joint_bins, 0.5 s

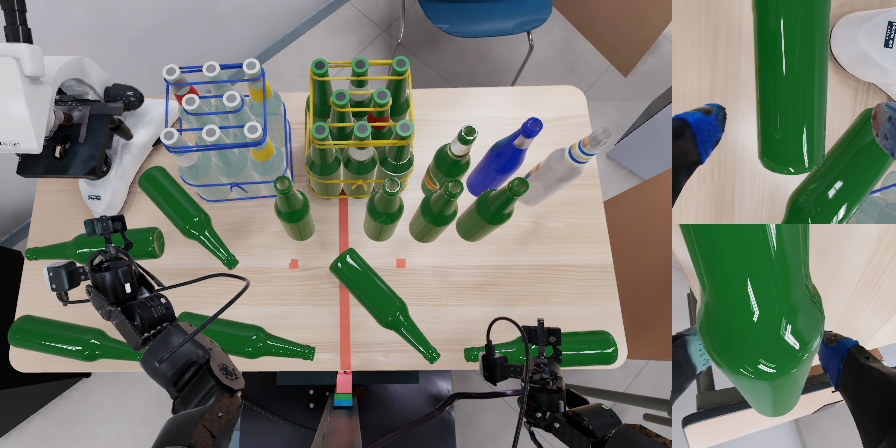R joints -15 65 -51 89 -15 7 -42, 119 -362 34, 29 -40 -87, 95 4 30, 64. L joints -23 -6 -48 65 -30 38 31, 306 423 92, 38 47 -80, 89 7 46, 91. Camera 155 -4 873, 25 2 -97, -1 -100 -2

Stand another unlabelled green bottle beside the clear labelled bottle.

120 160 142 163 164 123 129 61 128 128 128 128 128 128 128 255
